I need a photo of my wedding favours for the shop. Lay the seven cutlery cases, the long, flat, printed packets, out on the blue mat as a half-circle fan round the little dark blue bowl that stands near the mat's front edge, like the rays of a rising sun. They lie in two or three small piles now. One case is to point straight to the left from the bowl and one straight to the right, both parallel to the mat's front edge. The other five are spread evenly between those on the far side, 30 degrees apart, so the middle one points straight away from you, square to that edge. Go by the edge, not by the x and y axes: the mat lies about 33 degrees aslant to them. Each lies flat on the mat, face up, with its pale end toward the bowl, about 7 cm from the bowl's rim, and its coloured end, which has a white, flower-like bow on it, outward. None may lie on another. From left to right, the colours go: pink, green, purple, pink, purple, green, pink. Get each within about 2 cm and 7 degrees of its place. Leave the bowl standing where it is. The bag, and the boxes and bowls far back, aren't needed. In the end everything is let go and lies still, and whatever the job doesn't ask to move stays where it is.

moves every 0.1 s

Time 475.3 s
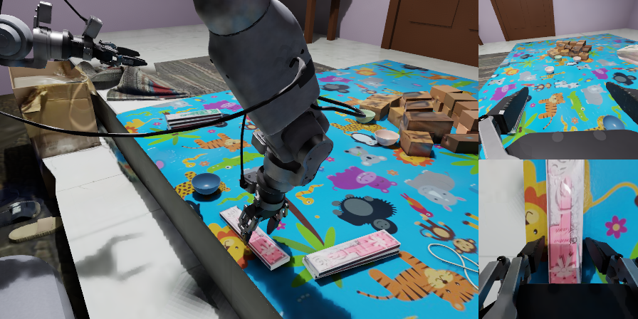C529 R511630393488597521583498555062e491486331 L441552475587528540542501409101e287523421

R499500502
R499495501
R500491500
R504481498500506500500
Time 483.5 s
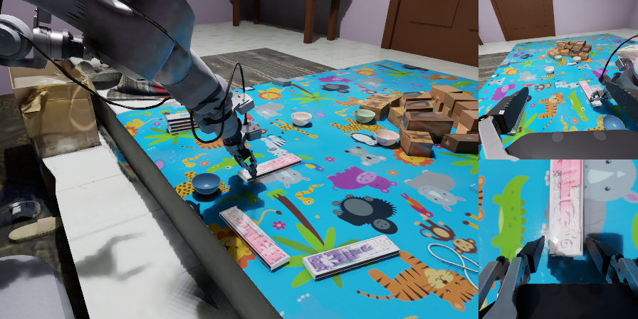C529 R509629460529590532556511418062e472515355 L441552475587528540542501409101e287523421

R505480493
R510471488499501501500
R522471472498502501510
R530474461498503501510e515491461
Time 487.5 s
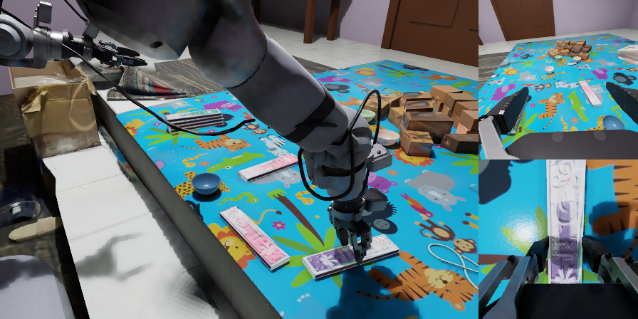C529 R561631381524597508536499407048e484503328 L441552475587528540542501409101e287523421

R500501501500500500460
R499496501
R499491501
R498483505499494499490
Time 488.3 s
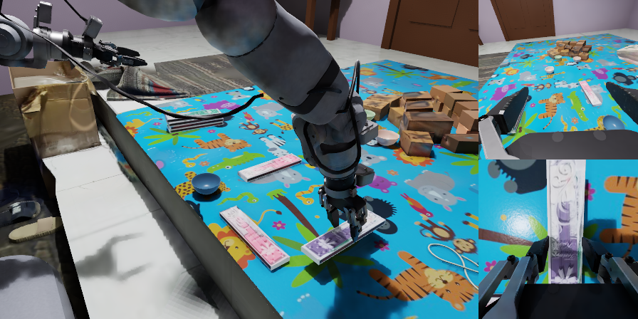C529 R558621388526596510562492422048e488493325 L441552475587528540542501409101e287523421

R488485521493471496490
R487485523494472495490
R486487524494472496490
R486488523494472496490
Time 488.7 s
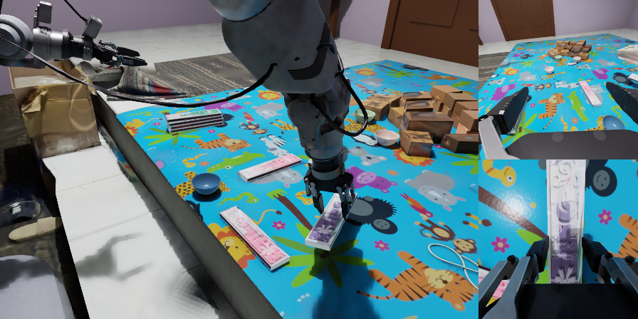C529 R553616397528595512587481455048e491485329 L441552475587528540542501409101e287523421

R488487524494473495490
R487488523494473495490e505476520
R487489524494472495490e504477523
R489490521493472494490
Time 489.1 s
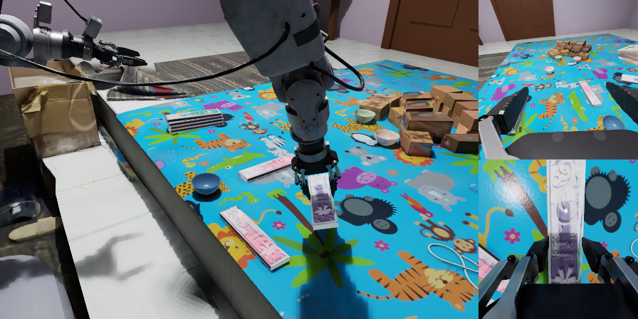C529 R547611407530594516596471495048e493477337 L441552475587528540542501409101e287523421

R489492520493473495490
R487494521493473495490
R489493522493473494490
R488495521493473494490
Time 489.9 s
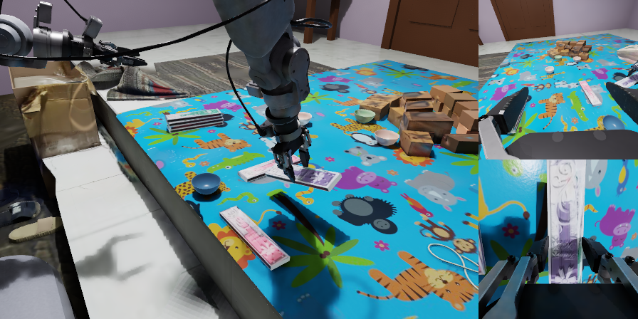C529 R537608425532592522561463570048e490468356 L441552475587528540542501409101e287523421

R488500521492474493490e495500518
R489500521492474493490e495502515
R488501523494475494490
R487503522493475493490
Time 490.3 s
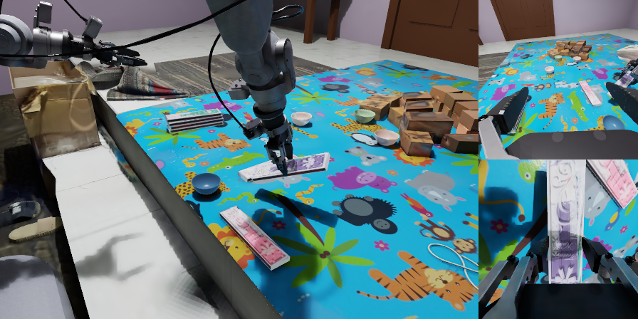C529 R531609433532592524526467591048e488467363 L441552475587528540542501409101e287523421

R491502520493475492490
R494500518495480494490e496504509
R497499513496485495490e499507501
R496501509498491497490
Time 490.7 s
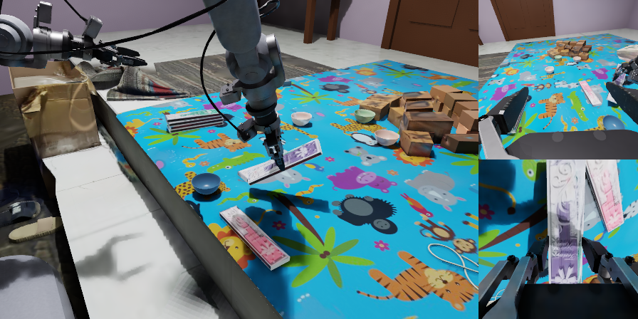C529 R528609440533591526497473596048e486468368 L441552475587528540542501409101e287523421

R496502507498494498490
R498501504499497499490
Re502504495
Re503504494
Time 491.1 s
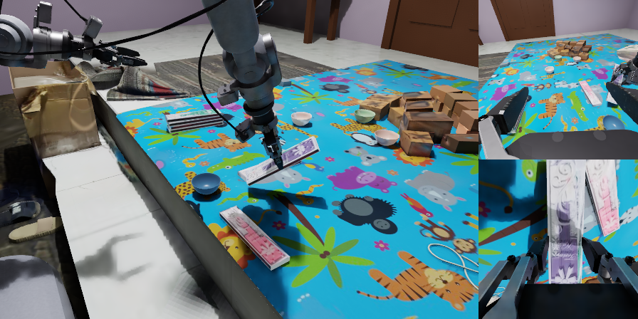C529 R528609441533591526492475596048e485469369 L441552475587528540542501409101e287523421

hold
hold
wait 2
R500506500
R501511501
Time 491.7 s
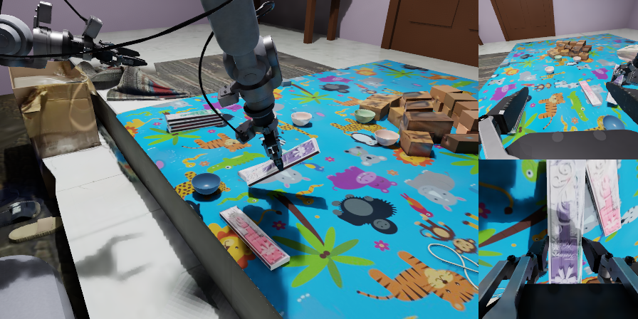C529 R528611441534591526493475596048e485471368 L441552475587528540542501409101e287523421

R500516501500501501490
R500517501e499523494
R503514501e500522492
R504511502
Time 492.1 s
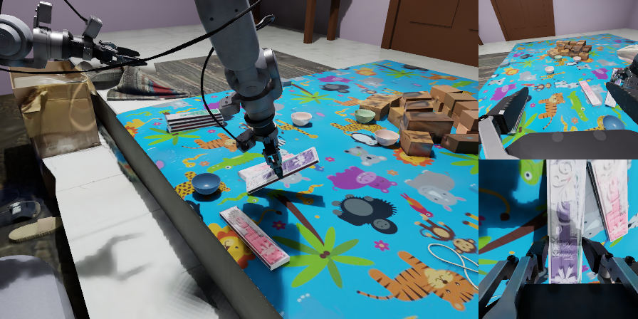C529 R528617441533591526494475597049e484479368 L441552475587528540542501409101e287523421

R507513504
R509517505
R508521505e490531502
R506523505e488534502
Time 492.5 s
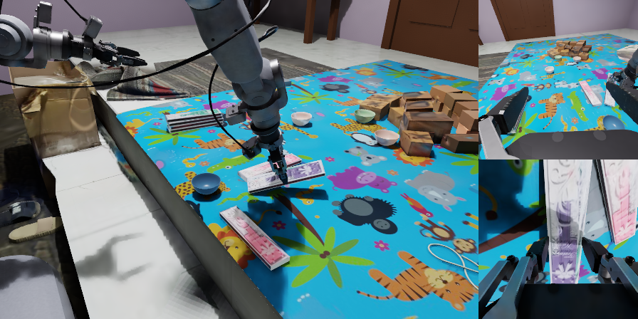C529 R532623444533591526493475596049e481487369 L441552475587528540542501409101e287523421

R503521504
R500517503
R499512502
R498508501
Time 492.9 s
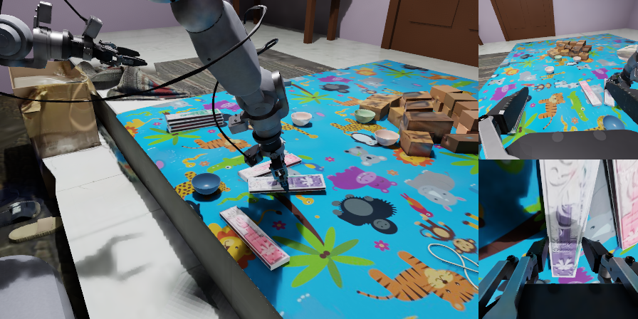C529 R533628445534591526494475597049e477495371 L441552475587528540542501409101e287523421

R498505500500500500515
R497503500500499500515e500506496
R497502500500499500512e500505495
R498501499
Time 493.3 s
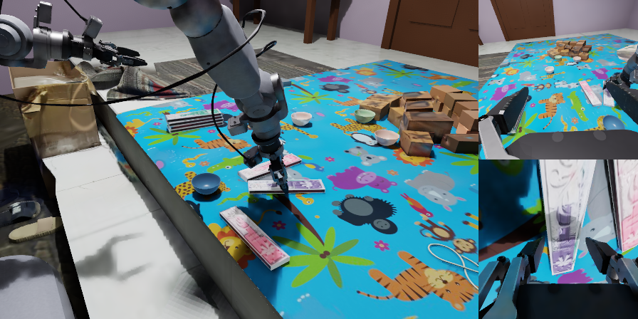C529 R533629445534590526494474596062e477496370 L441552475587528540542501409101e287523421

R498501499
hold
hold
R501495500 L500503507499500502472
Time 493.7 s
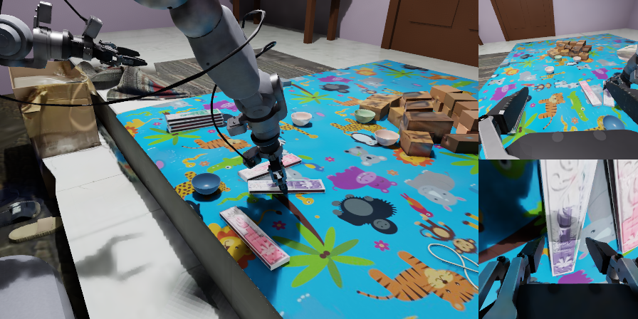C529 R532629445533591526494475596062e478496370 L441552476587528540542500409097e287523422

R501491499 L501507514499500504472
R500479498501502500500 L502511528498501506480
R498469497502504501500 L502516537497501509494
R492461487508511502511 L501521551497500512500
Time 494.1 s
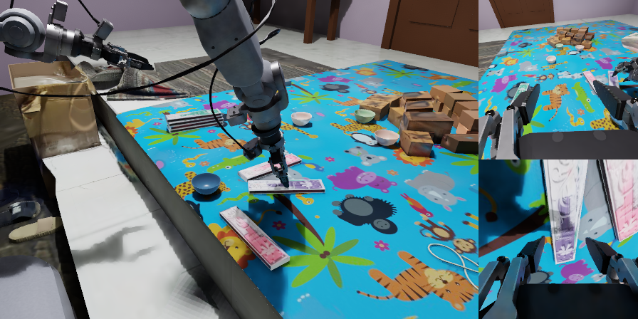C529 R533620442535590527500472596063e483488363 L441559486584540537540500409073e291525430

R487457477513518502511e530472435 L502525556496501513500
R479459469515519505507e524480423 L502529559496501513500
R473459475517520506500 L502533558496500514500
R475457476518520505500 L502537555496500514500e525492556
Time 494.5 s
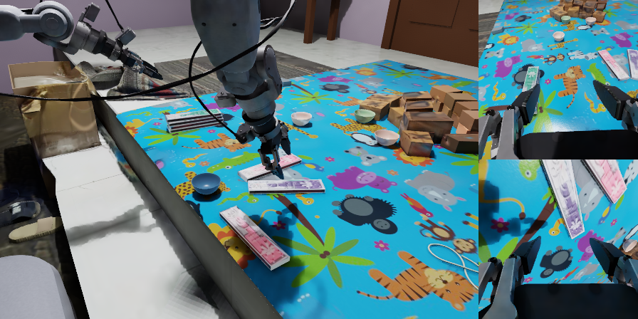C529 R529604428541585533531453583072e492479335 L442572508574559532539500408073e301527448

R476459475518519506500 L503539552496501513500e525486557
R478462472518519506500 L501545550496501513500
R479464473518519506500 L501547547495501512500
R477469471518518507500 L500547545496501512500e534489540
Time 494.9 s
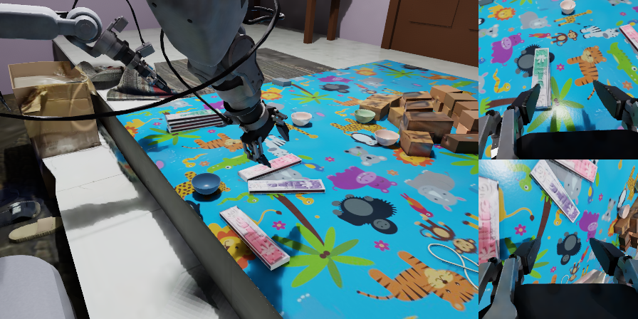C529 R523588415546579541556438555072e489478307 L442590526564573525536500407073e312524467

R480469471519518507500 L500545544497500511500e536487538
R481472469519518508500 L500538536497501509500
R481474469519518508500 L500531528497501507500
R481476470519517508500 L500520521499500505500
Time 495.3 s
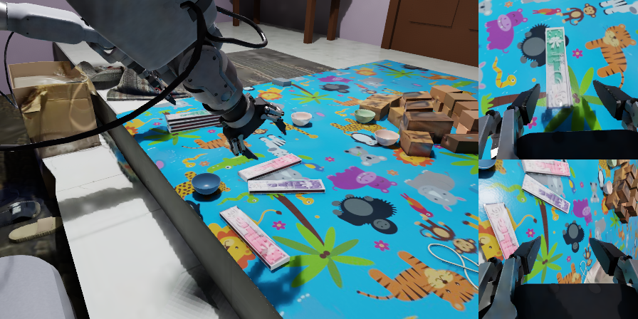C529 R517577402550572549574436519072e478478283 L442604540555581521535501406073e324521478

R481478469519516509500 L500514512499499503500
R484480469519516509500 L501507504e506492510
R485482470518515508500 L500503501e501489510
R486486475515512507500 L498500502
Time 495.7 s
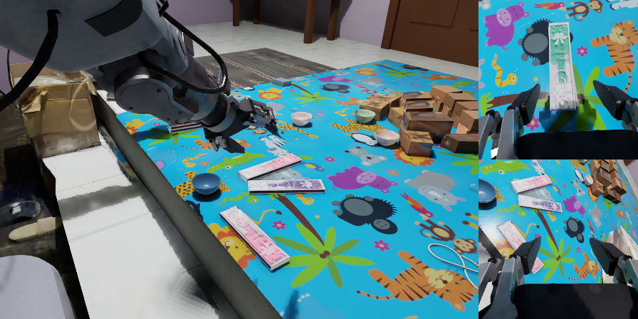C529 R512569389553564556582446484072e467472268 L442606541554582521536500407073e326519481

R489490479512509507500
R493493487508506504500
R496496490504504502500
R496498497 Le500492507
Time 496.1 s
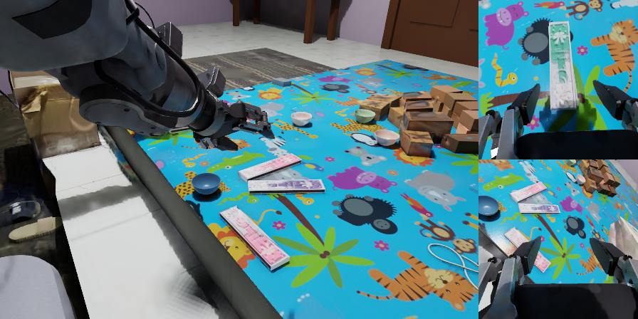C529 R509566384554561558584453472072e462469263 L442607541554582521536500407073e326518481

Le500492507
hold
hold
hold
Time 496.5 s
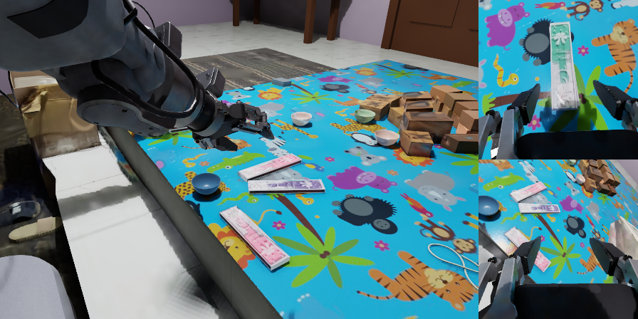C529 R509566384554561558584453472072e462468263 L442606542553582521536501407073e326517482

hold
hold
hold
hold
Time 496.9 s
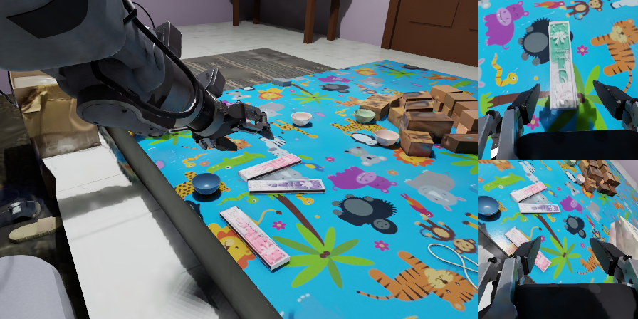C529 R509566384554561558584453472072e462468263 L442607541553582521536501407073e326517482

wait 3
L501508501
L501515501500501500500
L499525499
L499529499
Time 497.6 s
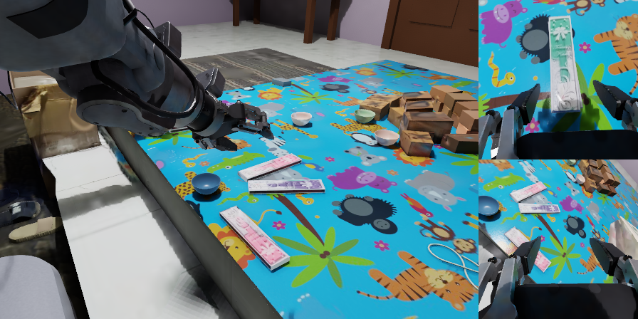C529 R509566384554561558584453472072e462468263 L443613542554582521535501406073e329518482

L499526498e511503500
L499520498e509501502
L498512501
L499509500
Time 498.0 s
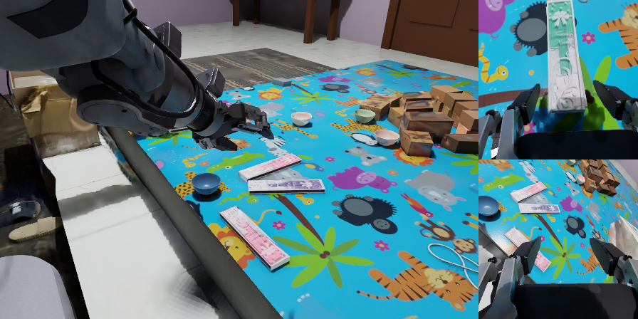C529 R509566384554561558584453472072e462468263 L442619542554582521535501406073e332519482

L501505498500501500460
L501502498499501500460
L500501499499500500460
L500501499500500500460
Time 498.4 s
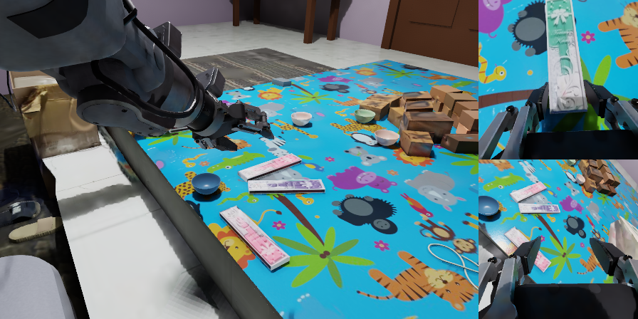C529 R509566384554561558584453472072e462468263 L442620542554582520535501406049e332519482

L500501499500500500460
L500501499500500500460
L501496498
L501491498
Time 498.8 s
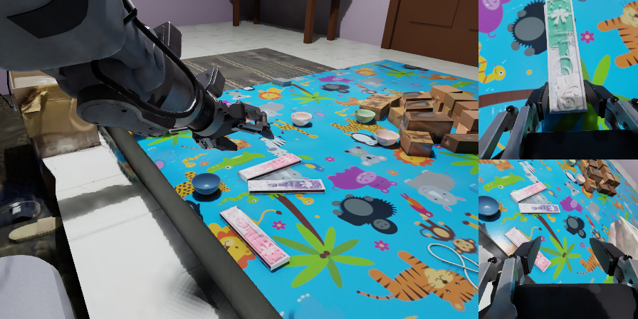C529 R509566384554561558584453472072e462468263 L443620541554582520534501406049e332519482

L506484490500502500490
L510479484500504501490
L521481466500507500490
L529484455500509500490e502495505
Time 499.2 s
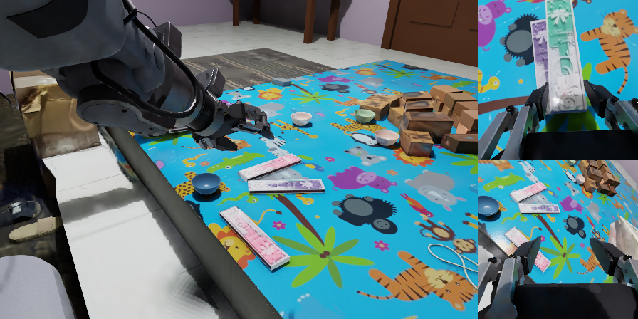C529 R509566384554561558584453472072e462468263 L448613533554583517529501404049e330517483

L532489444500510501490e508496505
L532490445500511501490
L534490444500512501490
L534492444500511501490
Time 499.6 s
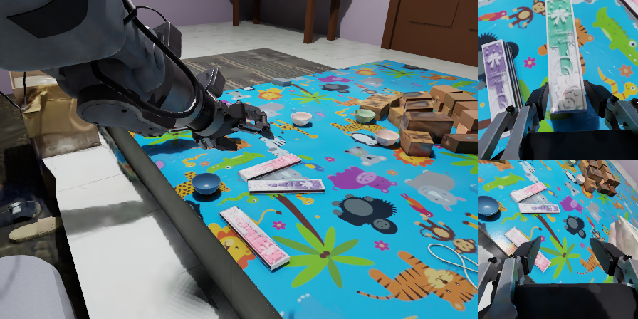C529 R509566384554561558584453472072e462468263 L460610511554584509514501401049e335518484

L535492443499511500490
L533494444499511500490e523501503
L533495445500511500490e526499504
L533497445501511500490
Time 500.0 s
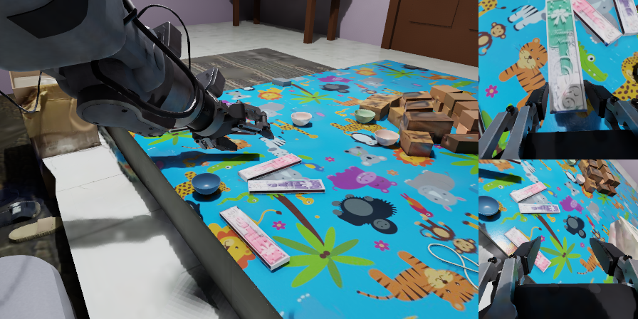C529 R509566384554561558584453472072e462468263 L474608489554584500499501400049e345519484

L533499444500511500490
L532501445499511500490
L532503447499511499490e535500497
L531505447500511499490e537498497
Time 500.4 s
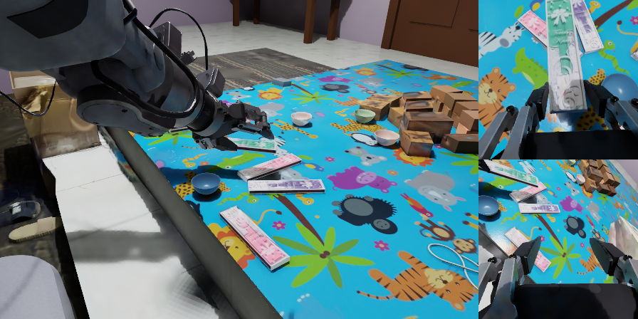C529 R509566384554561558584453472072e462468263 L487609466554584491483500401049e358522481

L530507448501511500490
L531507448500510499490
L531509448500510499490
L530511449500510499490e542498484
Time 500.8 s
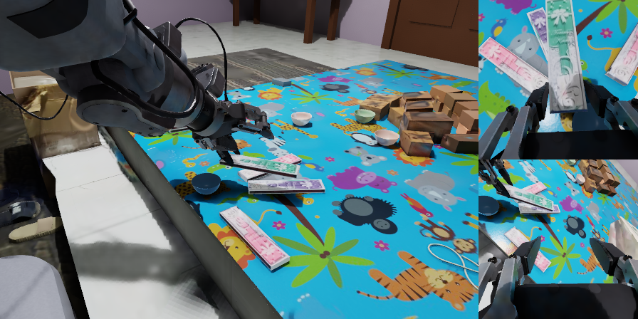C529 R509566384554561558584453472072e462468263 L500612444553583482469500405049e374523475

L529516451500509499490e543497482
L526521457501509499490
L519523467500507500490
L515521476500505500490
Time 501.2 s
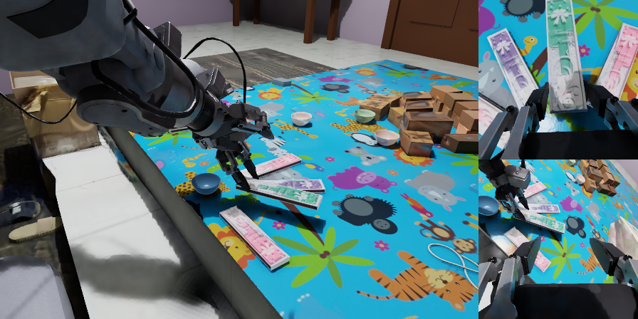C529 R509566384554561558584453472072e462468263 L510619426552582475458500409049e388523467

L510517489
L505513494501502500490
L502507499
L500503501
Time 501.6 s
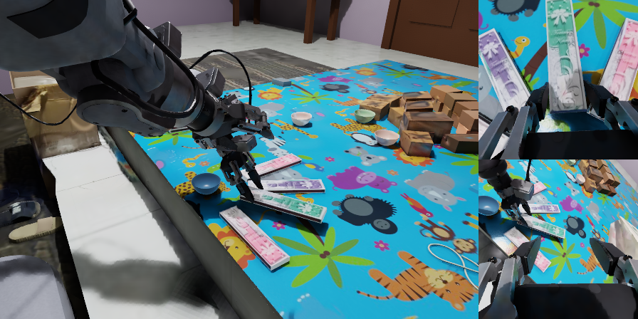C529 R509566384554561558584453472072e462468263 L512624423552582475456501410049e393524463

hold
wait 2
L500504501
L500509502
L499513503500501501490
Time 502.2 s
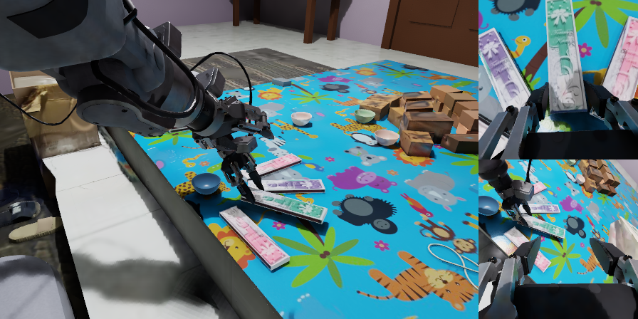C529 R509566384554561558584453472072e462468263 L513625424552582475455501411049e393524462

L498515502
L498513502
L499509501
L498506500500500500515
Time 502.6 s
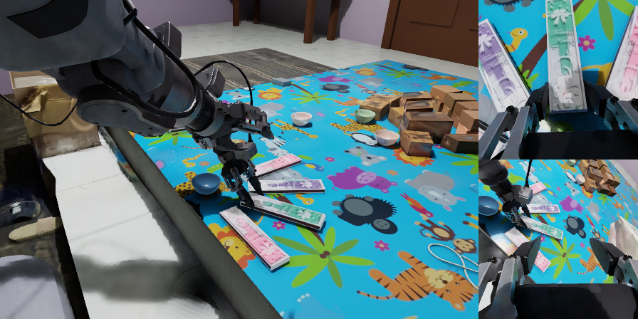C529 R509566384554561558584453472072e462468263 L513629424552582474455501411049e395524460

L498503499500500500515
L498502500500500500513
L499502500
L499501500
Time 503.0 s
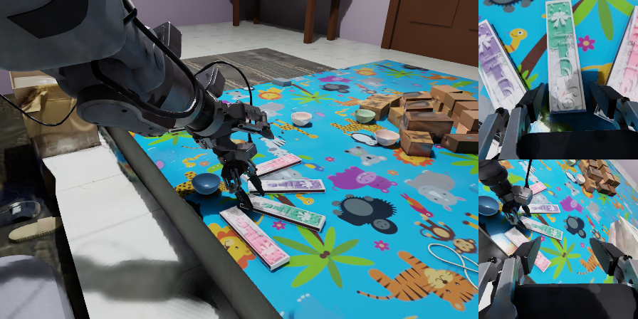C529 R509566384554561558584453472072e462468263 L513629424552582474454501411062e394524460

L498502501
L499501500
L499496501
L499491501
L496481509500498501500
L495472516499497501500e489488527
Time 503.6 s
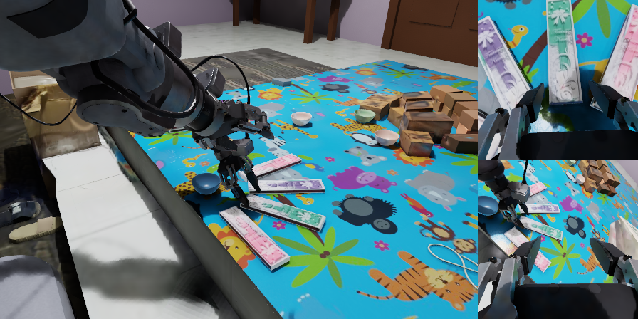C529 R509566384554561558584453472072e462468263 L510626426550583475456500410062e391523464

L488470534499494502510e481486534
L479475547501492504510
L475477554500490504507
L476476553499489504500
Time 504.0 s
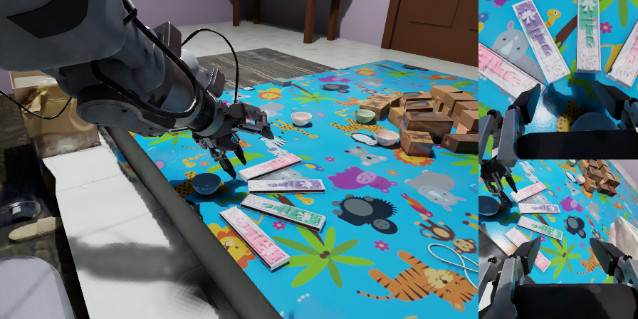C529 R509566384554561558584453472072e462468263 L500617446548586482468497405072e381518477

L475479555499489504500
L475481555500489503500e474480528
L473485557500488504500e475478527
L472487558501489504500
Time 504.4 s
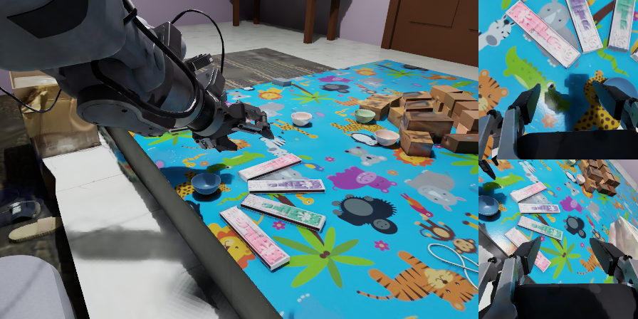C529 R509566384554561558584453472072e462468263 L488611469544589489485495401072e369512487

L473489558501489504500
L473490559501488503500
L473491560501488503500
L472493560501488503500e484477516
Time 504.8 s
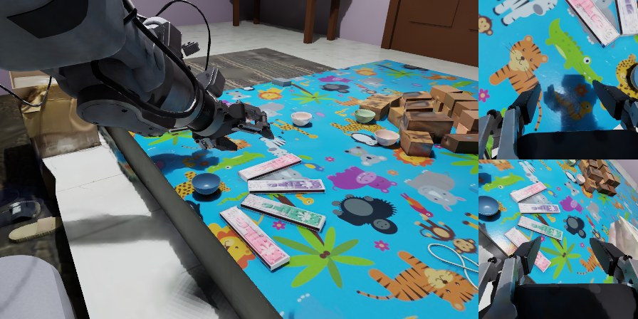C529 R509566384554561558584453472072e462468263 L476608493541591497503495400072e360505493

L472496562502487503500
L471499563502487503500
L470501561501487503500
L471502562501487503500e493484508
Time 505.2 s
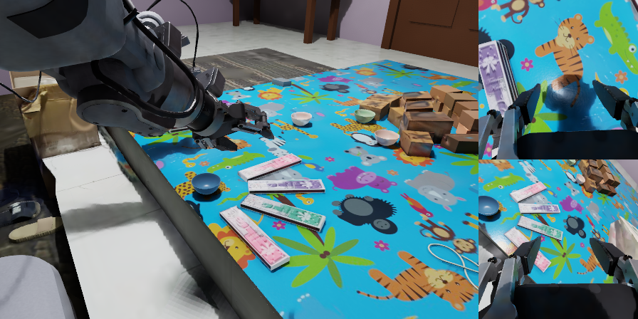C529 R509566384554561558584453472072e462468263 L464608517536593505521497402072e354500497

L471503560501488502500e496484508
L472502560502489502500
L476503550502490502500
L482503540501491501500
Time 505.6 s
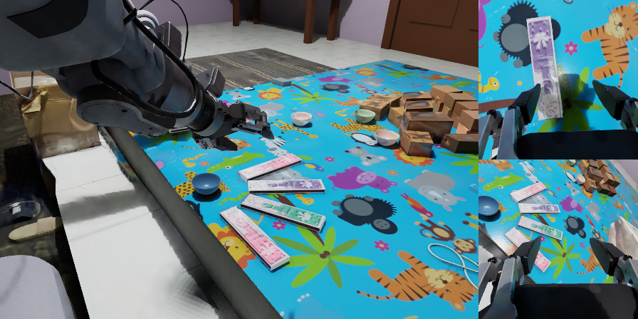C529 R509566384554561558584453472072e462468263 L453610538532594512535500406072e353496499

L489501525500494500500
L494499517501496500500e505489504
L499499507e506490504
L498498506
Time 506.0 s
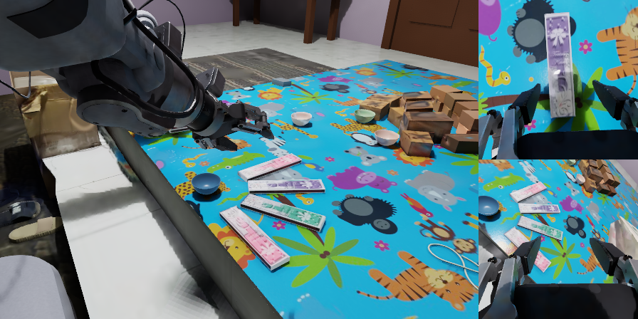C529 R509566384554561558584453472072e462468263 L450611543531594514539501408072e354494500

L500499503
L501498503
L501498502
L502498501
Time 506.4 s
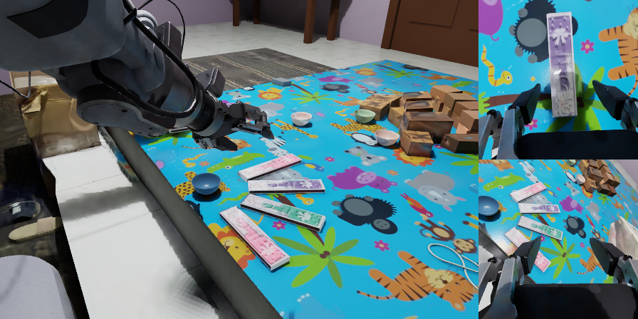C529 R509566384554561558584453472072e462468263 L450610544531594514540501408072e354494500

hold
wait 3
L500507500
L501515500
L499525499
